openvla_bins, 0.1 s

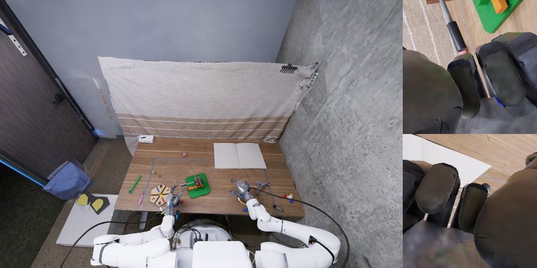R 228 397 1206, -42 35 84, -25 84 -47, 56, tips -18 -134 239, -18 -198 239, 4 -138 136, 28 -137 128, 36 -151 114. L -145 401 1177, 76 -43 49, -52 5 85, 92, tips -67 119 222, -69 224 220, -24 140 124, -1 144 121, 16 150 113. Camera 1317, 1 -67 -74

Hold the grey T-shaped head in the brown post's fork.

139 130 130 129 129 136 156 128 128 128 128 128 128 128 128 128 128 128 128 128 128 128 129 129 126 130 124 135 251 128 128 128 128 128 128 128 128 128 128 128 128 128 128 128
